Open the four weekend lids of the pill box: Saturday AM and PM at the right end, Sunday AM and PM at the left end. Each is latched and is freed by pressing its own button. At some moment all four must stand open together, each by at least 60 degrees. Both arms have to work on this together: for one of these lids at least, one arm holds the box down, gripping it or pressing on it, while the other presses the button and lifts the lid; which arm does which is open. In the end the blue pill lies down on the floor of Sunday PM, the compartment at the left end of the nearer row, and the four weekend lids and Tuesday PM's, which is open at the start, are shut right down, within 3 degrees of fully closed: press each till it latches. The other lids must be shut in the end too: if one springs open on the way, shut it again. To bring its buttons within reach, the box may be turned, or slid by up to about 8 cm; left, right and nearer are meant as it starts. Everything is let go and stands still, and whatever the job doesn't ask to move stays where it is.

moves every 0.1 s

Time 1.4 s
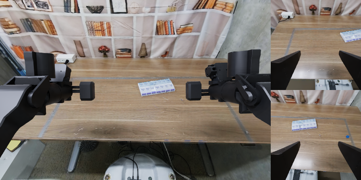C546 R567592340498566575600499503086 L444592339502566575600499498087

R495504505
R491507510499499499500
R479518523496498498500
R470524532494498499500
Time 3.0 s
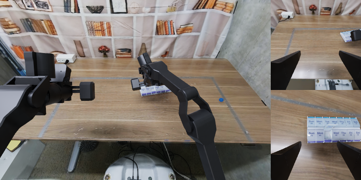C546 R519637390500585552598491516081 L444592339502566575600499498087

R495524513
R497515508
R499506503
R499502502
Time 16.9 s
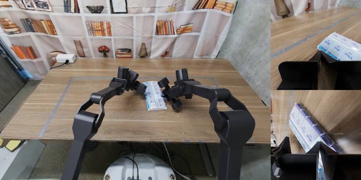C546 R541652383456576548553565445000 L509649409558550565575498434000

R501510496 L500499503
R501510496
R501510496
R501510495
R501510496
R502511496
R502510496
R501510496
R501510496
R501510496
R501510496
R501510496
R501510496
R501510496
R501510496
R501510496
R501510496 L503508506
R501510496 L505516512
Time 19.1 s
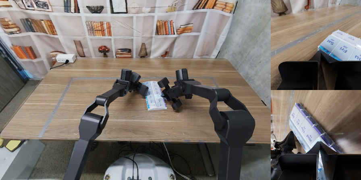C546 R541652383456576548553565445000 L513655412558549565575498434000

R501510496 L508500501
R502510496 L507500501
R501510496 L504500501
R501511496 L502500500
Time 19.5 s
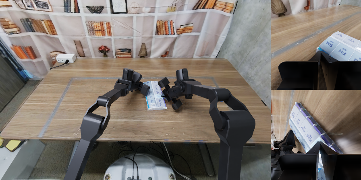C546 R542652383456576548552565445000 L514654413557549565576498435000

R501510496 L496498499501501500500
R501510496 L490496498502500499500
R501510496 L496495499
R501510496 L505495501502500499500
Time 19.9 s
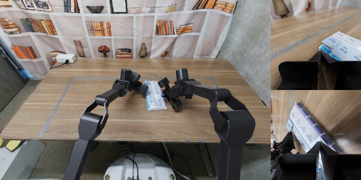C546 R542652383456576548552565445000 L513653413558547566576499435000

R500510496 L511494500502501499500
R501510496 L512494500503500499500
R500510496 L509490500
R500511496 L508487500503500499500
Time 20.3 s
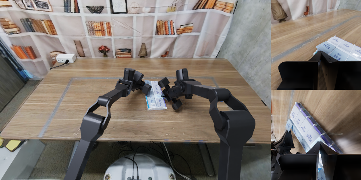C546 R542652383457576548552565445000 L517650413559545568576500434000

R500506498 L507486500
R499502499 L508488500503500499500
R498498501 L511490500
R498496501 L512491500502500499500
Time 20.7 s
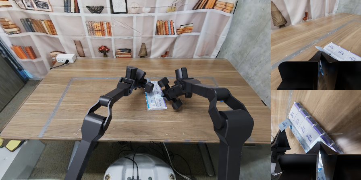C546 R542652383458578546553562443000 L521646413559542569575502434000

R507493500 L507494501
R514488500 L502498501
R517487498502497496500 L494496500
R516488496505492492500 L488495499
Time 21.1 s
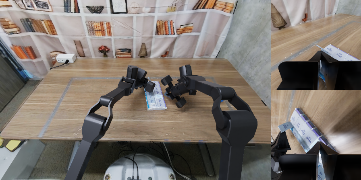C546 R546649383459579545554561442000 L522645413559541569575502434000

R509496489507484488500 L483492497500501501500
R506501486509480486500 L479489494500502502500
R505505481512472482500 L488493485499505506500
R506507477514466479500 L498498478498508509500
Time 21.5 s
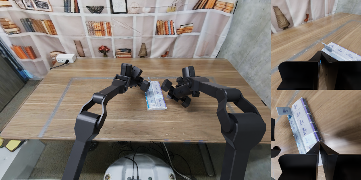C546 R549648377460581542581553476000 L515641409560545566572505431000

R506506476515464478500 L509501466498514514500
R506505477515466479500 L513504457497517518500
R505503481513471483500 L514505451496520521500
R505503484510477487500 L517506447496521522500
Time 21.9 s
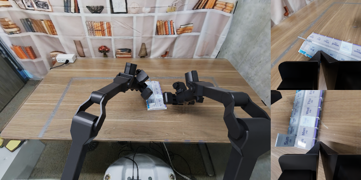C546 R551649368461583540592531525000 L520642392561563548550516415000

R504502490507485491500 L513504455497519518500
R502502494504491494500 L510502465497515514500
R501501497502496498500 L506502478498509509500
L504501485499506506500
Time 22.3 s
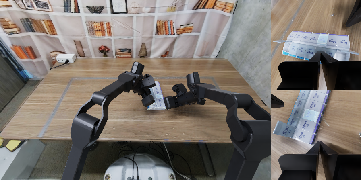C546 R552650366461583540589524537000 L524642379557575534529520406000

L502500494500502503500
hold
hold
hold
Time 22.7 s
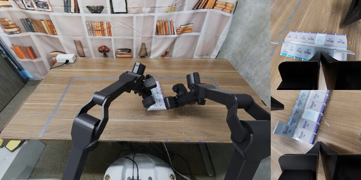C546 R552650366461583540589524538000 L525642378556576533527520406000

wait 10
R499501502502496497500 L500509501
R499501504504491495500 L500517503
R498502505507486492500 L500521502
R498503505508483491500 L501520500
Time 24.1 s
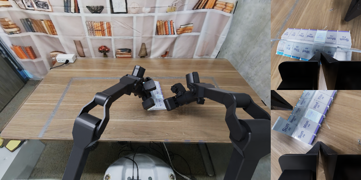C546 R552650367461583540586517548000 L525647378556576533528520406000

R495509503506488494500 L499516498
R493514502503493497500 L497513496
R492514500 L496511496
R492510500 L496511496
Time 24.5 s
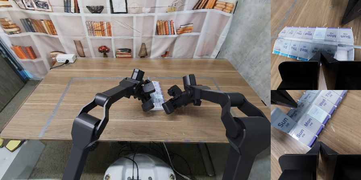C546 R549654368460583539579510560000 L524651378557574534528522406000

R490505499 L498509497
R491502499 L499508498
R493501500 L499507498
R494501499 L498508498
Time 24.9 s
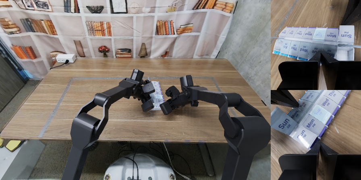C546 R547655368461583539580509560000 L524651378558574535528522407000

R495499499 L498508498
R498500499 L499507498
R504496500 L499507498
R508491500 L499508497
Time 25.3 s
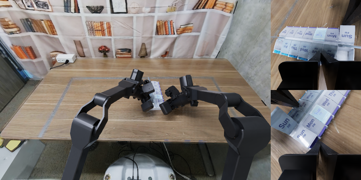C546 R547655368461583539580510559000 L523651378558574535528522407000

R502491500 L499507497
R494493500 L499507498
R488495499 L499508498
R489496499 L499507498
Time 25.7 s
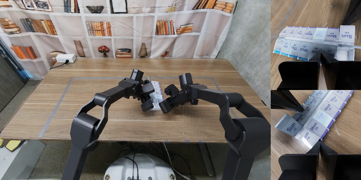C546 R545652367460583539579510560000 L523651378558574535528522407000

R491492499 L500508497
R493486498 L499508498
R492484498 L499508497
R492489498 L499507498
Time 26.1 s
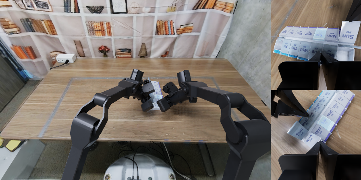C546 R542647367460583539579509560000 L523651378558574535528522407000

R491491498 L500507497
R490492499 L499507498
R489494499 L499508498
R488495499 L500507497
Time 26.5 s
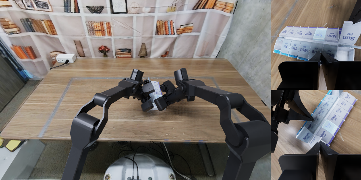C546 R538644367461583539579509560000 L523651378558574535528522407000

R493497499 L500507497
R496499500 L499508497
R506499501 L499508497
R514497501 L499508498
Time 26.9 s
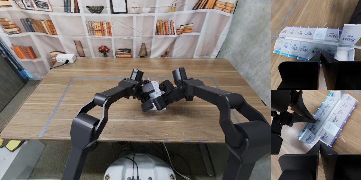C546 R538644367461583539580509560000 L523651378558574535528522407000

R525496504 L499507498
R531494507 L499507498
R528497517503501500500 L499507498
R522502525504502501500 L499508497
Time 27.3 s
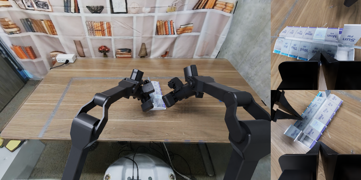C546 R549642371461582541580509559000 L523651378558574535528522407000

R516506538505503501500 L499508498
R514507549506504501500 L500507497
R506510557507504502500 L499508498
R499509560508503502500 L499508497
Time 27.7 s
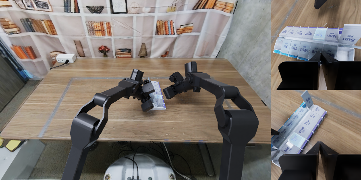C546 R553646391461577550583505556000 L523651378558574535528522407000

R495508550507503503500 L500507497
R492505541506502503500 L499507498
R494505526503501502500 L500507498
R496503517502500501500 L500507498
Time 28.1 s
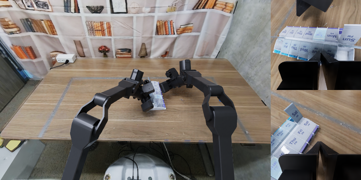C546 R550649406460573556584504554000 L523651378557574535528522407000

R499502507 L499507497
R499501502 L499508497
L500508497
L500507498
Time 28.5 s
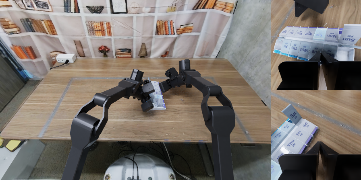C546 R550650407460572556584504554000 L523651378558574535528522407000

L500507498
L500506498
L499508497
L500507498
L499508497
L499507497
L500508497
L500507498
L499508498
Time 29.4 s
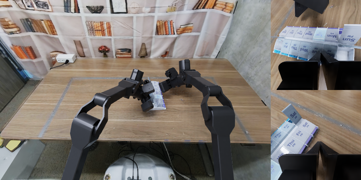C546 R550650407460572556584504554000 L523651378557574535528522407000

L499507497
L499507497
L499509498
L499508498
L500507498
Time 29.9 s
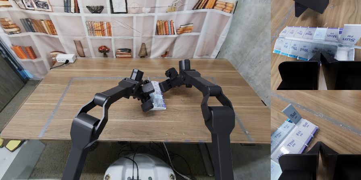C546 R550650407460572556584504554000 L523651378558574535528522407000

L499508497
R498501507502500500500 L499507497
R496501514503500500500 L499508498
R494501520504500501500 L499508497
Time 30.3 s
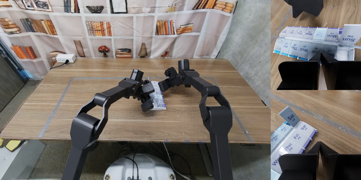C546 R549650411460571558584503554000 L523651378558574535528522407000

R493501522505500501500 L500507498
R493508515504500501500 L499508498
R492513507 L500507497
R492514501 L500507498
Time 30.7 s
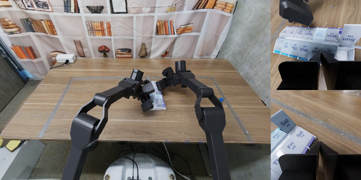C546 R546653415459567562584501554000 L523651378558574535528522407000

R491510499 L499508497
R491504500 L499508497
R491501500 L500507497
R492499500 L499508498
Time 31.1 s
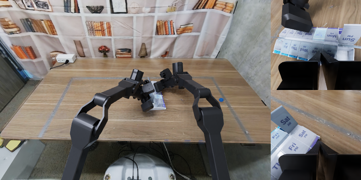C546 R543656415460568562584501554000 L523651378557574535528522407000

R493500500 L500507497
R495500500 L500507498
R497499500 L500507498
R503497499 L500508498
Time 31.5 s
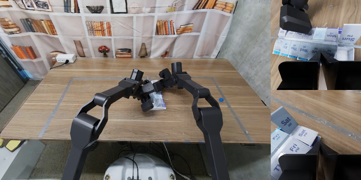C546 R543655415460568562584501554000 L523651378557574535528522407000

R508493500 L499508497
R502493500 L499507497
R494493500 L500508498
R489494499 L500508498
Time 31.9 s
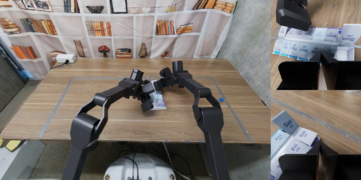C546 R542653415459568561584501554000 L523651378557574535528522407000

R487494498501499500500 L500506498
R490491498 L499508497
R491486498 L500507498
R491485498 L500508497
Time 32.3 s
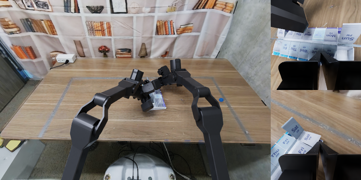C546 R539649415459567562584501555000 L523651378557574535528522407000

R490487498 L499507497
R488490498 L500508498
R487492498501500500500 L500508497
R490495499 L499506498
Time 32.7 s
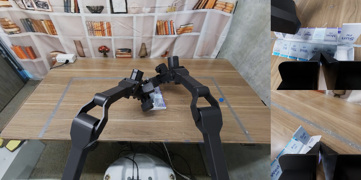C546 R535645414459566563584500555000 L523651378557574535528522407000

R495499499 L500508497
R507498500 L501504499
R515497500 L502500500
R518491500500502500500 L502496501
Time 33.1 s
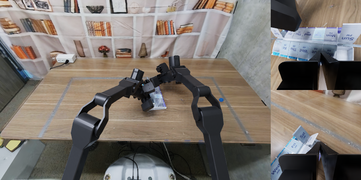C546 R538644414459567562584501554000 L524651378557575534528521406000

R518487500500504500500 L501493502
R509484499501506500500 L491487501
R502485498501507501500 L483482499
R499491498500505501500 L478479498
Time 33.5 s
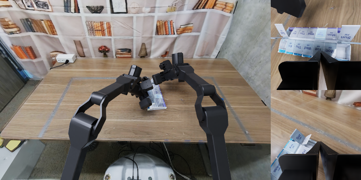C546 R541639414464566566588500548000 L521646378556576533528520406000

R500497500 L477479498500500501500
L484484498
L490490498501499501500
L496495499
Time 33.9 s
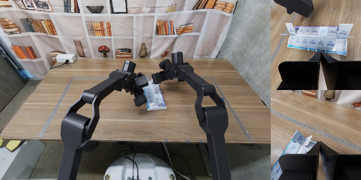C546 R541638414464566566588501547000 L514640378555576534528521406000

hold
hold
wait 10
R495499499501503500500 L495499496499497499514
R489499499501507500500 L489498492498494498507
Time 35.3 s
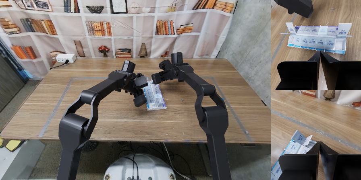C546 R540638414466566567589500545000 L512639376555576535531520407007

R478495500501514501514 L475494482497487495515
R470492500502520502506 L463491474496481493505
R472495499502519501505 L454490467494476492525
R477499498501515501495 L449489464493474491512
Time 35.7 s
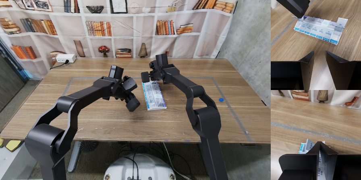C546 R529636414483564575597499523000 L497635366550574545557511418029

R488502500501509501506 L448488463494473491522
R495507501500504500506 L448488463494472491512
R500512501500502500507 L448488462494472490522
R500516500500500500507 L448489462493473490513
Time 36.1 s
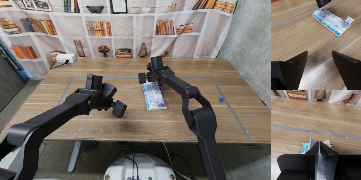C546 R527640414488564576599499517003 L476629351539572557584497446059

R500512500500500500518 L449489464494474491521
R500508500500500500517 L451489465494474491511
R500506500500500500525 L459491470495478493515
R500506500500500500516 L467492476496483494506
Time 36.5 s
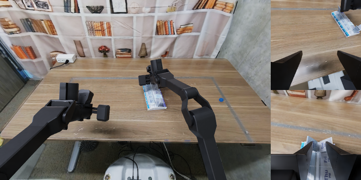C546 R527643413488564576599499516035 L457625338527573563596484478082

R500507500500500500525 L479495484497489496508
R500509499500500500513 L487497490498493497500
R500511500500500500521 L495499495499497499500
R499511500500500500509 L497499498
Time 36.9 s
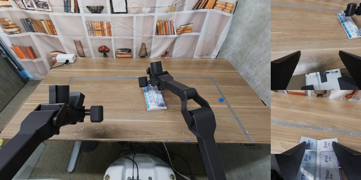C546 R527646413488564576599499516059 L452623334523574563597481487087

R499511500500500499511
R501511500500500497500
R501512498501500496500
R501515496500500496500
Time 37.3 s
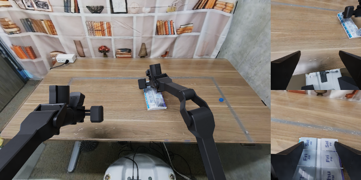C546 R527649413490563577598495517069 L452624334523574563597481487087

R501515495
R501513494
R501512495498500504500
R501510496498500507500
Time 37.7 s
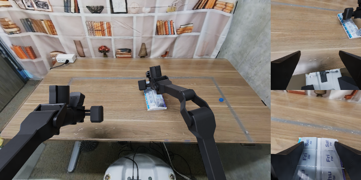C546 R527650412489561579599497516069 L452624334523574563597481487087

R501509498497500508500
R501509498497500507500
R500507498498500504500
R500508497
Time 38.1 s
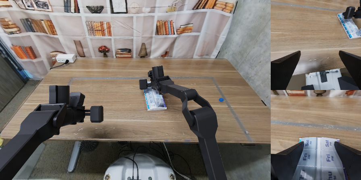C546 R528650412485561578599505516069 L452624334523574563597481487087

R499504499498499498500
R499499503498499496500
R499496503499500495500
R499492502500500495500
